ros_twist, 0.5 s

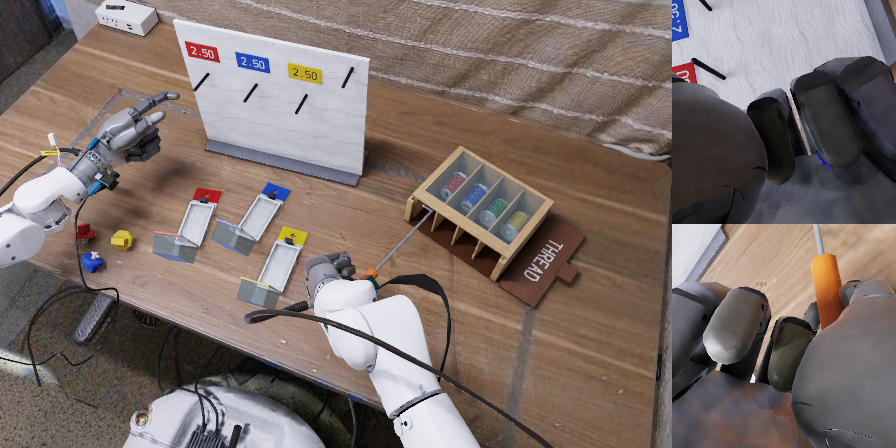R 492 -232 59, 58 -44 -68, -33 -90 30, 19, tips -12 -153 232, -9 -175 232, 4 -138 136, 28 -137 128, 37 -151 114. L 664 208 173, 40 -90 16, 84 29 -47, 95, tips -67 117 222, -70 226 219, -24 140 125, -1 144 121, 16 150 113. Camera 84 -330 901, 52 18 -84, 33 -94 0

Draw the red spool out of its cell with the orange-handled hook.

right_twist: {linear: {x: 0.106, y: -0.043, z: 0.001}, angular: {x: 0.00, y: 0.00, z: -0.01}}
right_gripper: {position: 0.000}
right_thumb: {thumb_x: 0.000, thumb_y: 0.000, thumb_z: 0.000}
right_index: {index_x: 0.000, index_y: 0.000, index_z: 0.000}
right_middle: {middle_x: 0.000, middle_y: 0.000, middle_z: 0.000}
right_ring: {ring_x: 0.000, ring_y: 0.000, ring_z: 0.000}
right_little: {little_x: 0.000, little_y: 0.000, little_z: 0.000}
left_twist: {linear: {x: 0.000, y: 0.000, z: 0.000}, angular: {x: 0.00, y: 0.00, z: 0.00}}
left_gripper: {position: 0.095}
left_thumb: {thumb_x: 0.000, thumb_y: 0.000, thumb_z: 0.000}
left_index: {index_x: 0.000, index_y: 0.000, index_z: 0.000}
left_middle: {middle_x: 0.000, middle_y: 0.000, middle_z: 0.000}
left_ring: {ring_x: 0.000, ring_y: 0.000, ring_z: 0.000}
left_little: {little_x: 0.000, little_y: 0.000, little_z: 0.000}
